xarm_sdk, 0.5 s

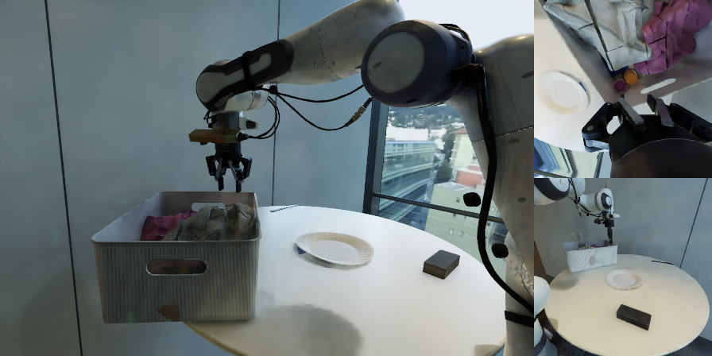R 684 49 177, 4 -7 -100, 88 47 0, 55. Camera 35 477 339, 74 -65 -16, -66 -75 3
arm.set_servo_cartesian([683.8, 49.2, 176.6, -179.9, 4.7, 118.0])
arm.set_gripper_position(529)

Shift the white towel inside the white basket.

arm.set_servo_cartesian([664.1, 72.8, 132.6, -188.0, 11.8, 111.6])
arm.set_gripper_position(531)
